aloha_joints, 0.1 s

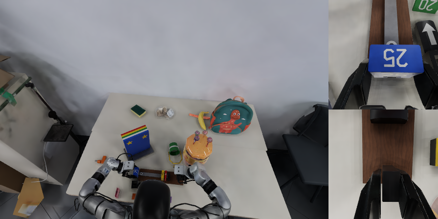R joints -47 -64 39 -13 13 36 67, 254 -134 31, 1 42 -91, 100 -1 0, 14. L joints -46 67 -49 17 -36 -11 -67, 258 129 28, -1 -78 -63, -100 2 0, 45. Camera -78 -38 1030, 64 3 -77, 8 -100 3
[-0.796, 1.167, -0.860, 0.301, -0.636, -0.190, -1.169, 0.55, -0.824, -1.124, 0.676, -0.219, 0.229, 0.626, 1.169, 0.17]

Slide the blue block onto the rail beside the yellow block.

[-0.805, 1.162, -0.865, 0.255, -0.635, -0.153, -1.147, 0.48, -0.824, -1.124, 0.676, -0.219, 0.229, 0.626, 1.169, 0.00]
